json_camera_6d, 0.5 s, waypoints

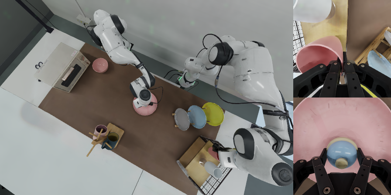R -14 53 947, -1 21 98, -95 -30 6, 66. L 431 331 646, 4 27 96, -70 -68 22, 6. Camera 967, 0 -22 -98
{"right": {"position": [-0.014, 0.053, 0.947], "rotation": [-0.302, 0.932, -0.202, -0.953, -0.296, 0.057], "gripper": 0.066}, "left": {"position": [0.431, 0.331, 0.646], "rotation": [-0.712, 0.683, -0.164, -0.702, -0.679, 0.218], "gripper": 0.006}}

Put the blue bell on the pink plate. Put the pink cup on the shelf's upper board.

{"right": {"position": [-0.013, 0.052, 0.946], "rotation": [-0.300, 0.932, -0.202, -0.954, -0.294, 0.060], "gripper": 0.026}, "left": {"position": [0.446, 0.354, 0.652], "rotation": [-0.719, 0.679, -0.147, -0.693, -0.686, 0.222], "gripper": 0.000}}
